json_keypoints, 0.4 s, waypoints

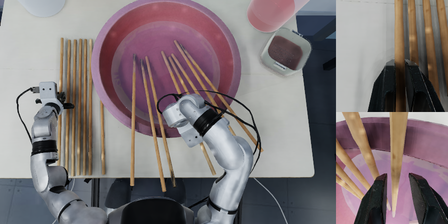R 299 -109 140, 17 -34 -93, -41 83 -38, 24. L 402 329 20, 71 5 -71, 6 -100 0, 9. Camera 155 4 859, 21 -7 -97, -1 -100 7
{"right": {"points": [278.3, -68.3, 251.3, 308.1, -126.9, 148.5, 289.7, -90.2, 131.9]}, "left": {"points": [316.9, 323.4, 104.3, 402.6, 314.2, 19.5, 400.8, 343.5, 19.5]}}

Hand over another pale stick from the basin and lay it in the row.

{"right": {"points": [282.2, -73.9, 238.2, 307.0, -123.2, 131.1, 298.8, -106.7, 123.5]}, "left": {"points": [316.5, 323.2, 94.7, 402.9, 306.4, 10.1, 400.5, 350.7, 10.6]}}
